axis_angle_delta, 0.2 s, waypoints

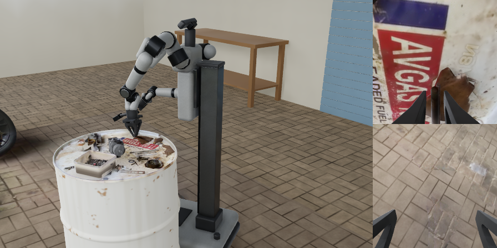R 579 -295 -87, 71 -17 -68, -1 -97 24, 89. L 175 377 34, -11 -1 -99, 2 -100 0, 19. Base. Camera -846 2034 794, 38 -86 -34, -91 -40 0

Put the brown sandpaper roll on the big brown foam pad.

right gripper: 8.9
left position: 0.0 0.0 0.0; gripper: 2.1
base: 0.0 0.0 0.0
